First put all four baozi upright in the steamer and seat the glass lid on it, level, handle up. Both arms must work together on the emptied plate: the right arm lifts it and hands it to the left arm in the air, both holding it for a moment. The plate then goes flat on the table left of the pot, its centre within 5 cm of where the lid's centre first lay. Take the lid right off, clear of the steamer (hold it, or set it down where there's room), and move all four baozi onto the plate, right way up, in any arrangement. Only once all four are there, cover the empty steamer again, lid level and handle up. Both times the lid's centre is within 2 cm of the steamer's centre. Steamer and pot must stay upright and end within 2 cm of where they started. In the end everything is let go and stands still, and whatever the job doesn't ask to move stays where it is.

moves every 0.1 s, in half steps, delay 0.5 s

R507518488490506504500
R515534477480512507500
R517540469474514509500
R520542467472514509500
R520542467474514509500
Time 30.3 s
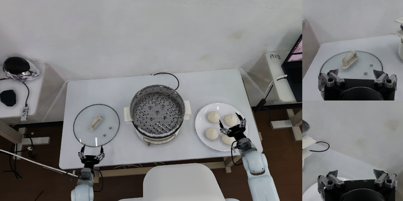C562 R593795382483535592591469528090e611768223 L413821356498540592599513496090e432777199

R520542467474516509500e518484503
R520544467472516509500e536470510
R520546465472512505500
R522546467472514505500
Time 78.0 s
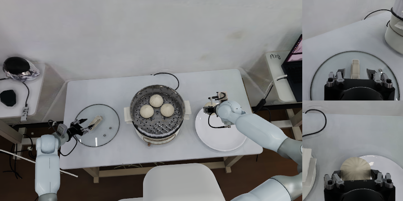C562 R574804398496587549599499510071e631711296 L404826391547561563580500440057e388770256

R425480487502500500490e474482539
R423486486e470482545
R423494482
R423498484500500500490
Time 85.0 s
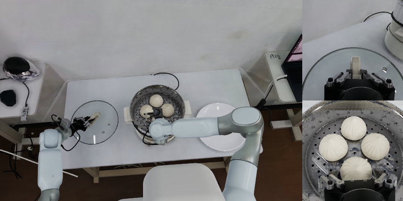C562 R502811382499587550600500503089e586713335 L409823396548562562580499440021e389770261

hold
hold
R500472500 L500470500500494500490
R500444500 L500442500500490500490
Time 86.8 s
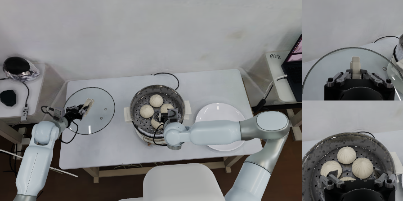C562 R512786386490570570599512502089e604705326 L409783397532561572592498460020e369745254

R560506503511522521495 L550492500500492504490
R574514497511526523491 L576494500500494500490
R576516498511528523493e549560440 L582498500500494500490
R574518495511526523490e547568436 L576502502502494502490
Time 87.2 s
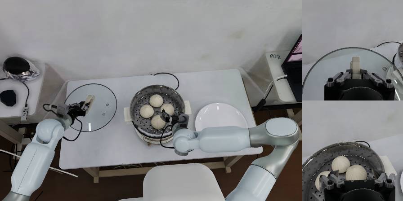C562 R520785387490562578598522495085e612708320 L415774397528562574594499466020e365734255

R579526490509528524493 L578500502502496502490
R577530484509528522491 L576502500500494500490e520524549
R571530481509526522494e536586410 L574500501500494500490
R567540473507524524492 L576500502502494500490
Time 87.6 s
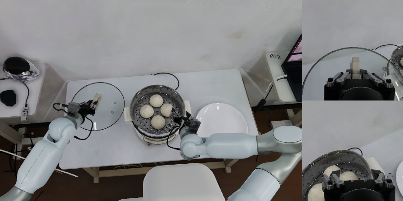C562 R531785388494553585591537483077e619713312 L425772397522562575596499472020e365732260

R572552463503524526494 L576502502502494500490
R566560457501522524492 L576502500500494500490e533514562
R560560455499520522495 L574500501500494500490e533504566
R550564448497516520494 L572496503502494504490
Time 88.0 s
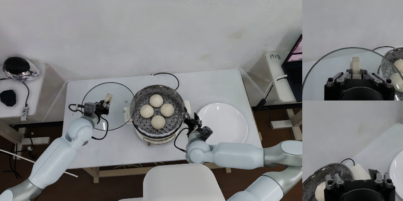C562 R545787388502544590579554472066e626725300 L440773397518562576597500478020e369738270

R542562448499514520500e488556379 L578500504502494502490
R541564446497514520494e483548385 L580502502502494500490e549510564
R539566444495514520500 L574502501500494500490e547496566
R536560448497512520494 L568500503500494504490
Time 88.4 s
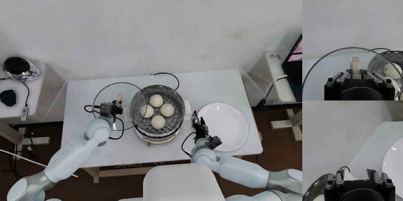C562 R556793383507539592563569465057e630744276 L454773397514563577599499483021e377744281

R536558450499512518500e476520407 L572500505502492502490
R536558450499514518495e470520405 L574502503502492500490
R534560448497514520500 L572504503502494502490e559488561
R534556448499512520495 L570502505502494502490e559478561
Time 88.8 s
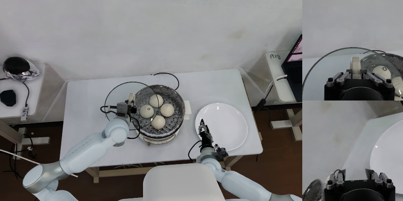C562 R564803374510540591549578461050e628755254 L469773397509562578599499489021e386748293

R536554450499512518500e452516402 L570498507502494504490
R536556450499512518494e437522395 L568500505500492502490
R540554448501516520500 L564502503502494502490
R540556448499516520495 L534500506e535484526
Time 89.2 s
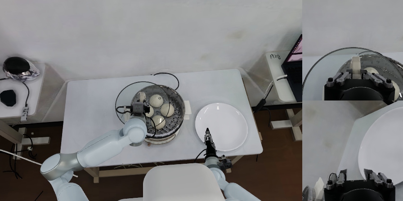C562 R570812367511540591536584459045e625758239 L482773397505562578600499494021e398751303

R536554452499512518500e437510425 L508500504e505474518
R523534469500508510500e443514441 L494496508
R525530469500510508500 L496498506
R519526475502508510500
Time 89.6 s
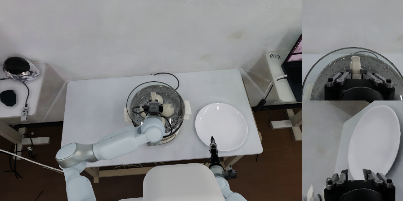C562 R576821358512540591521588458039e617760222 L496773397501563578600499499021e411749314

R521532471500508510500 Le495472514
R515522481500504508500e469504475 Le493464516
R513516485500504506494e471504477 L498496504
R515514485500506506494
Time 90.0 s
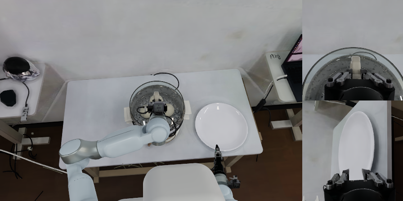C562 R583831350515541590506590458035e606762208 L501773397500562578600499501021e415746317

R509514486500504504500
R509512488500502504500 Le493462516
R507512488500502504500 Le491454518
R511512488500504504500 L498496504
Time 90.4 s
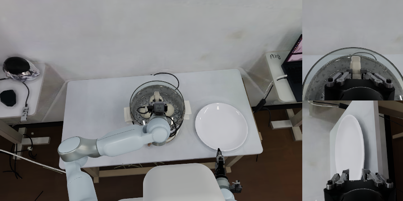C562 R586835346515541590499591458034e602762203 L501773398500562579600500500021e414743319

R508512490
R506506494
R502502496 Le495468512
Le496470510
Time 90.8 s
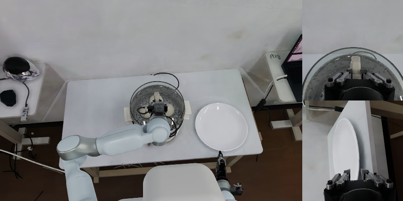C562 R587837343516542589495591458029e599762201 L501774398499562579600500501021e413740320

L496494502
hold
hold
hold
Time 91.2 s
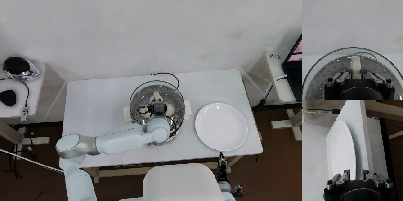C562 R589839342517542589493591458029e598762200 L501774398499562579600500501021e413738321

hold
hold
hold
hold
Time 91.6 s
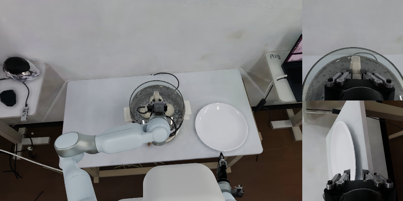C562 R589839342517542589493591458029e598762200 L500773398499561579600500501021e412735321

hold
L502518500
L504536498
L500552496
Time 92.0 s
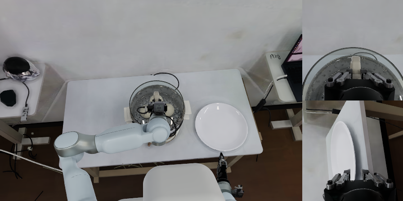C562 R589839342517542589493591458029e598762200 L500773398499562579600500501021e412735322

L502554496e504506500
L502542498e504496502
L498528500
L500510502500498500536
L500506502498498500536
L498506500498500500531
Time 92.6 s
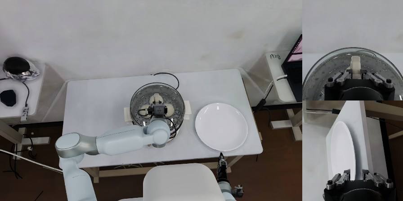C562 R589839342517542589493591458029e598762200 L501780397500561579600500501021e412737321

L498508498498500502512
L496510498
L498508496
L498508498
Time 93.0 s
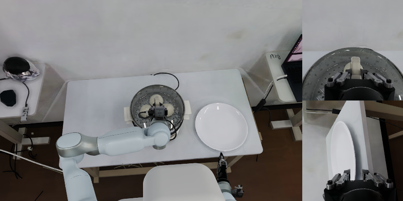C562 R589839342517542589493591458029e598762200 L501784397499561579600500501033e413736321

L498506498
L498484492
L501460486
L505440488
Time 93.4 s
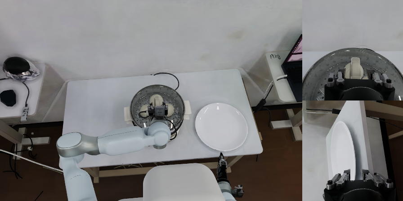C562 R589839342517542589493591458029e598762200 L501784398499561579600500501055e413736321

L505436488e495456514
L502460492e496464510
L500480502
hold
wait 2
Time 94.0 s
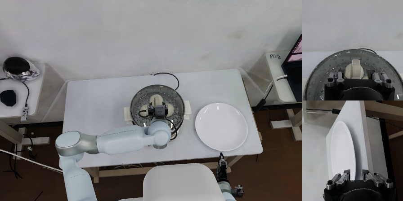C562 R589839342517542589493591458029e598762200 L501779395498562578600501501055e413734322

R507508520
R512514539500502502500
R514516551
R512516553
R510516547500500500494
R508514540500500500494
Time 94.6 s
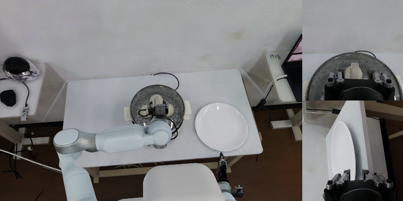C562 R589839342517542589492591458029e598763201 L502774394499562578600500501055e412730323

R505514530500500500485
R503516522500500500488
R502510510500500500480
R502502504500500500486
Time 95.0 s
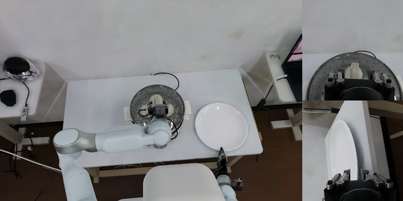C562 R591842351517542589491591459028e598768207 L501773394499562579600500501055e412730323

R500498502500500500494
R500498502500500500494
R500498502500500500494
R500482502506500498494
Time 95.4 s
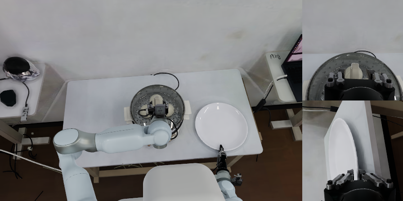C562 R592845356517542589491591458011e598772212 L501773394499562579600500501055e412730323

R500466502510500498494
R500452502510500498494
R502434510512500497494e495490482
R501430512510500496494e499490484
R502438508
R502458506
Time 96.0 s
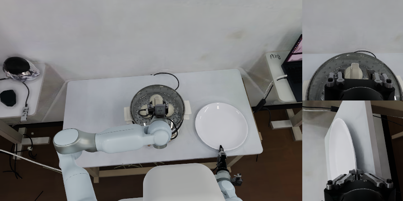C562 R592845356517542589492591459007e598772211 L501773394499562579600500501055e412730323

R504474508
R504484508
R502486508
R502486508
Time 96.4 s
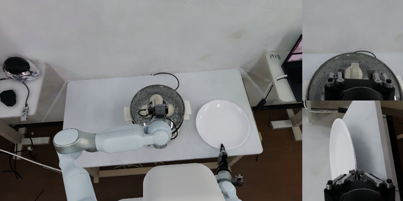C562 R592836355518538591492592462007e597770208 L501773394499562579600500501055e412730323

R502486508
R502486508
R502488506
R502492504
R500496502
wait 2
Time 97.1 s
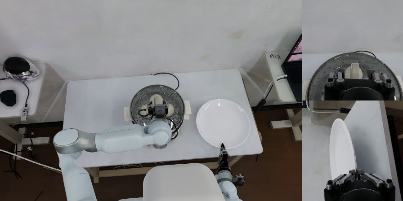C562 R592834356518538591492593463007e598769208 L501773394499562579600500501055e412730323

hold
hold
R499476516 L494498492501496488500
R497454532 L489494485499492474500
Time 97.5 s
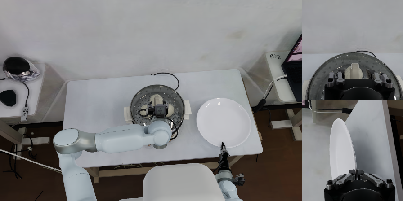C562 R592832356518537591493593464007e598769208 L501773394499562579600500501055e412730323

R496436544 L487492481499492474500
R496434546500498500494 L491492484499494476500e465492482
R496436544 L493492484499496476500e465486484
R497456530 L490492492501496488500
R497456530502498500494 L495494488501496488500
R496454534e503512522 L497494486499496480500
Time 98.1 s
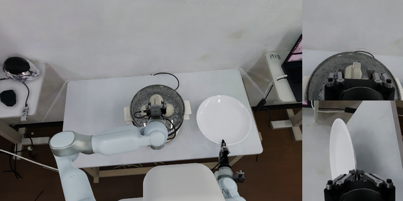C562 R592829359518537591493593464007e599769209 L500773393502562578600492504055e409731321

R496436544e503516530 L489494485499494476500e467496478
R499452532 L492494490501496486500e478486489
R499456530502498500494 L495494488501496488500
R498454534 L495492486499494480500
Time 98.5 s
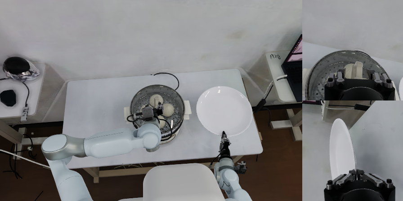C562 R591816367517537591493593464007e603770215 L497772391507562578597476509055e402730318

R496434544e504516542 L489494483499494478500
R497450532e493518528 L494494490501498486500
R495454530502498502494 L497496488499496486500
R492454534498496502494 L495492486499494480500e477500479
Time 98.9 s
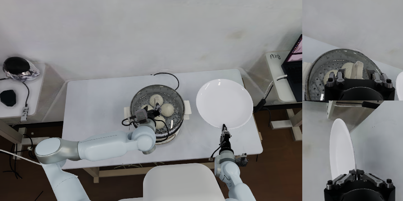C562 R590807374517537591493593464007e604772220 L495771389512560579592464513055e397730314

R490434544 L491492484499494476500e469502471
R495448530e496514534 L492496490501496486500
R479456523502490500494e495512526 L491496486499494482495
R463460522498484502494 L489490481499492470495
